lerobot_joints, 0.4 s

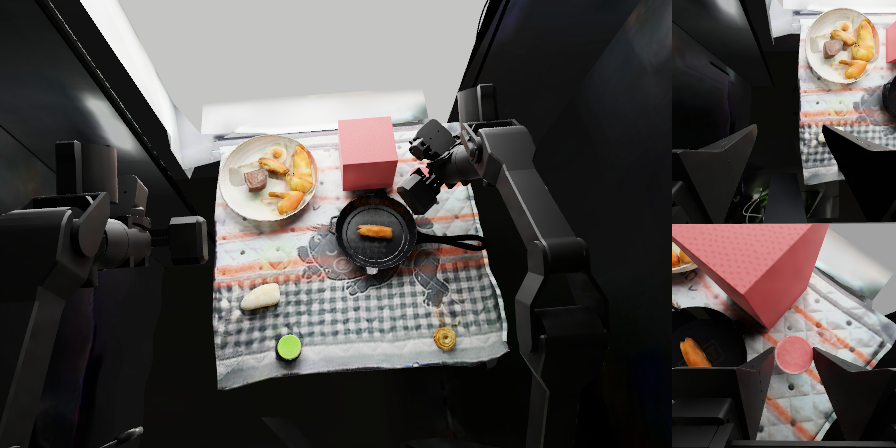R joints 0 137 119 -49 -19 -37, 553 -194 55, 37 32 -87, 65 -76 0, 42. L joints 0 100 95 -65 0 0, 398 246 178, 34 0 -94, 0 -100 0, 75. Camera 150 -5 765, 41 -2 -91, -8 -100 -1
{"right_j1.pos": 0.3, "right_j2.pos": 136.9, "right_j3.pos": 118.5, "right_j4.pos": -48.7, "right_j5.pos": -18.7, "right_j6.pos": -36.7, "right_grip.pos": 48, "left_j1.pos": -0.4, "left_j2.pos": 100.5, "left_j3.pos": 95.1, "left_j4.pos": -64.7, "left_j5.pos": -0.1, "left_j6.pos": -0.4, "left_grip.pos": 88}

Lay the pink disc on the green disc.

{"right_j1.pos": 1.9, "right_j2.pos": 132.5, "right_j3.pos": 112.5, "right_j4.pos": -46.6, "right_j5.pos": -18.2, "right_j6.pos": -35.5, "right_grip.pos": 45, "left_j1.pos": -0.4, "left_j2.pos": 100.5, "left_j3.pos": 95.1, "left_j4.pos": -64.7, "left_j5.pos": -0.1, "left_j6.pos": -0.4, "left_grip.pos": 88}
